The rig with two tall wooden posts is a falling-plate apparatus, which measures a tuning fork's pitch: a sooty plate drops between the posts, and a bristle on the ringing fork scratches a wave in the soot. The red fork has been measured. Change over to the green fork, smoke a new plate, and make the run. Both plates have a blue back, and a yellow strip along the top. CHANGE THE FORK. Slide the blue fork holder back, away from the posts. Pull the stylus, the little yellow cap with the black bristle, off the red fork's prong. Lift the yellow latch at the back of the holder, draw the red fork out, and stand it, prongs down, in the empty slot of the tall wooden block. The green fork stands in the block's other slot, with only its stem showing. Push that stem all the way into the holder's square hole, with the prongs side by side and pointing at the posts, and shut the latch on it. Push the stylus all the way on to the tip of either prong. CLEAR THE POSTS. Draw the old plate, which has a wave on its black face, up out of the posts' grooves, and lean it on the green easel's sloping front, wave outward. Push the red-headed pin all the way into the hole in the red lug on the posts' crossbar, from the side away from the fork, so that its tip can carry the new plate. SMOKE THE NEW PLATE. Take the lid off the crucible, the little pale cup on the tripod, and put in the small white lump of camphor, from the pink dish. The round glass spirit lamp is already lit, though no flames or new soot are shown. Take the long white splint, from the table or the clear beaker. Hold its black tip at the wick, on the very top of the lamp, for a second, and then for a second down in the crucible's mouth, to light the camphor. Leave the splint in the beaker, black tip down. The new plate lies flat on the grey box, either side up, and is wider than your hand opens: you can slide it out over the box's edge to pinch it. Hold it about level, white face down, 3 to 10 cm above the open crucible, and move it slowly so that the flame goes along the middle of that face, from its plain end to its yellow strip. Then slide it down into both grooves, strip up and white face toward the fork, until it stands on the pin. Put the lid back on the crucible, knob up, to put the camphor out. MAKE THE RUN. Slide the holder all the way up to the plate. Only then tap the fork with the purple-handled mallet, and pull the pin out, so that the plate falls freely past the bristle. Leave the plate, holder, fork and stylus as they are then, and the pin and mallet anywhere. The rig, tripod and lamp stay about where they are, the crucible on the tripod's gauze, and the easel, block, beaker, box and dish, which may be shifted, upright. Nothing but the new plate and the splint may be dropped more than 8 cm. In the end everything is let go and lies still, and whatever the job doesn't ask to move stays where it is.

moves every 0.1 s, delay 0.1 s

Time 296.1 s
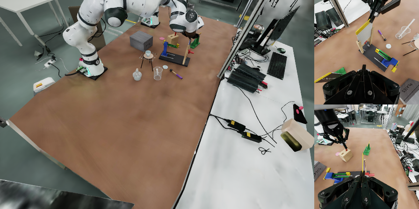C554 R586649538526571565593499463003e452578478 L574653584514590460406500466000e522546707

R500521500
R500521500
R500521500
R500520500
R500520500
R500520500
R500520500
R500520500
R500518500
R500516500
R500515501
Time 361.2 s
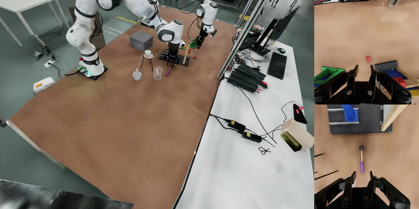C554 R548692498499600500594500466050e444566489 L620685565500600500449499414045e557599665

hold
hold
L500502500
L500502500
L500502500
L500502500
L500502500
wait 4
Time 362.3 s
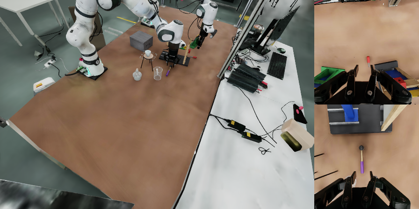C554 R548692498499600500594500466050e444566489 L620686565500600500449500414045e557599665

hold
hold
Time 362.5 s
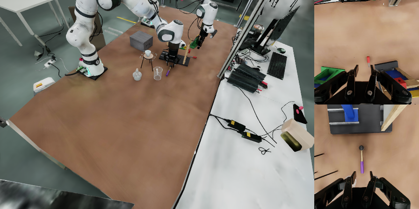C554 R548692498499600500594500466050e444566489 L620686565500600500449500414045e557599665

done
